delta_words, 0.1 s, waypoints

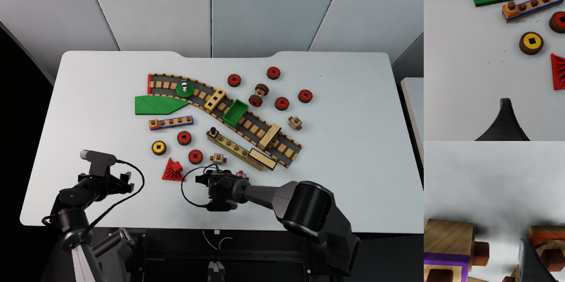R 17 936 238, -1 94 35, -100 -1 0, 30. L -271 780 209, 11 82 56, 98 0 -20, 56. Camera 954, 0 93 37, 100 0 0

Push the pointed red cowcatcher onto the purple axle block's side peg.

R right 0 tipaway 0 close 15 L left 1 away 1 tipaway 0 open 1
